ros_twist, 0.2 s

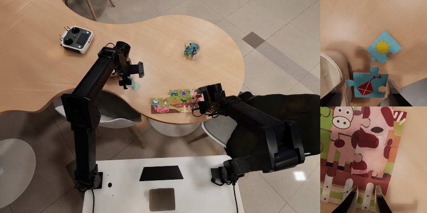R 331 -242 15, 35 6 -93, 17 -98 0, 23. L 494 160 78, 24 -2 -97, -97 -7 -24, 54. Camera 11 -4 805, 39 -1 -92, -4 -100 -1

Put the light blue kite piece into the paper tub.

right_twist: {linear: {x: 0.000, y: 0.000, z: 0.000}, angular: {x: 0.00, y: 0.00, z: 0.00}}
right_gripper: {position: 0.022}
left_twist: {linear: {x: 0.164, y: 0.127, z: 0.044}, angular: {x: -0.62, y: -0.31, z: 1.91}}
left_gripper: {position: 0.047}
